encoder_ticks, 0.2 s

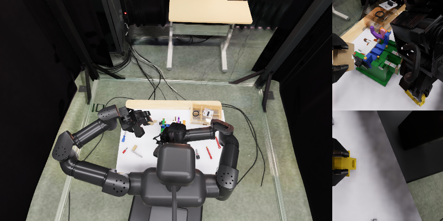R joints -70 -21 98 -115 -4 25 72, 232 64 71, -33 14 -93, 40 92 0, 18. L joints -103 76 -106 -125 5 -15 -52, 390 148 255, 20 -56 -81, -40 70 -59, 23. Camera -88 36 1337, 46 1 -89, 3 -100 1
1255,1808,3165,736,1999,2337,2862,18,875,2909,837,630,2109,1874,1459,23

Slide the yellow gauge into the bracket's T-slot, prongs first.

1233,1803,3138,706,1976,2362,2884,0,875,2909,837,630,2109,1874,1459,0
